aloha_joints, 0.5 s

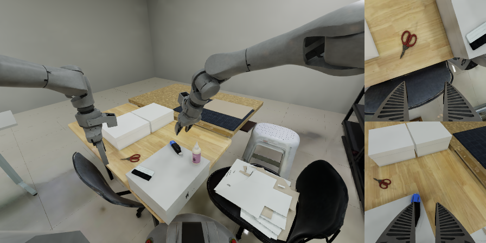R joints 23 -19 -120 -81 137 -35 -27, 404 42 204, 44 26 -86, 50 -87 -1, 49. L joints -28 53 133 -80 -42 44 -58, 291 410 144, 0 0 -100, -86 -52 0, 90. Base. Camera -233 26 628, 87 2 -50, 1 -100 -2
[-0.483, 0.928, 2.325, -1.390, -0.729, 0.776, -1.020, 0.75, 0.408, -0.334, -2.090, -1.406, 2.382, -0.612, -0.472, 0.40, 0.000, 0.000, 0.000]

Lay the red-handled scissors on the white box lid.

[-0.418, 0.898, 2.296, -1.269, -0.774, 0.811, -1.010, 0.75, 0.420, -0.349, -2.092, -1.395, 2.371, -0.634, -0.449, 0.42, 0.000, 0.000, 0.000]
